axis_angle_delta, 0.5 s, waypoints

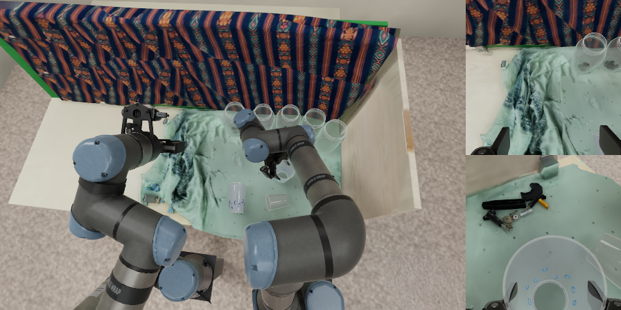R 432 -91 85, -31 -54 -79, -87 50 0, 71. L 371 283 433, 47 1 -88, 1 -100 0, 87. Camera 112 12 1097, 34 10 -93, 12 -99 -6

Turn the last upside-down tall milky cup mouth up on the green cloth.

right position: -0.1 0.0 -0.6; gripper: 7.1
left gripper: 8.8
